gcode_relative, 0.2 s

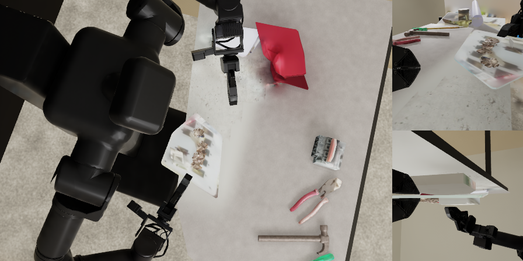R 212 -113 65, 20 98 -6, 1 6 100, 5. L 269 200 98, 41 -74 -53, -26 46 -85, 0. Camera 267 -174 1364, -7 18 -98, 94 35 0

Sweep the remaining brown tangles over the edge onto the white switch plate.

T1 G91 G1 X26.2 Y7.0 Z-1.8 A-0.2 B0.2 C0.2 S0.0
